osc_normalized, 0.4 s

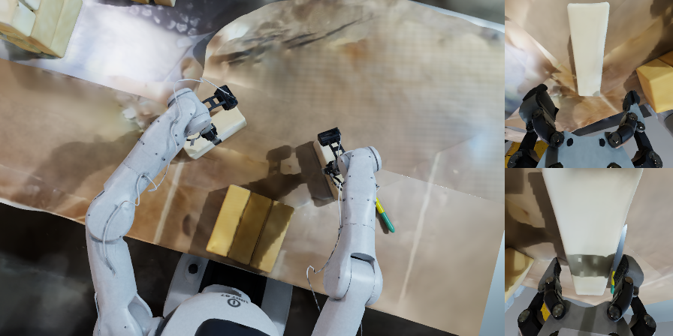R 580 -215 87, 5 4 -100, 60 -80 0, 100. L 573 233 189, 6 -4 -100, -63 -78 0, 120. Camera 412 31 1331, 6 2 -100, 28 -96 0

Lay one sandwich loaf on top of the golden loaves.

[0.004, 0.003, -0.054, 0.000, 0.000, 0.000, -0.64, 0.000, 0.000, 0.000, 0.000, 0.000, 0.000, -1.00]
